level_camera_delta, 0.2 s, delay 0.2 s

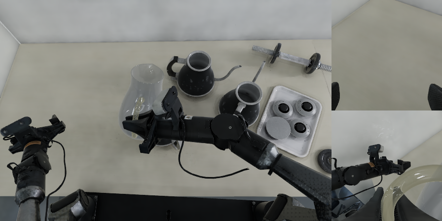R -102 507 189, -96 23 18, 28 52 81, 11. L -435 689 249, -39 57 72, 88 0 48, 98. Camera 869, -3 92 40, 100 3 0

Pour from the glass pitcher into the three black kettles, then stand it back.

R521494544521506494489 L500500500500500500501
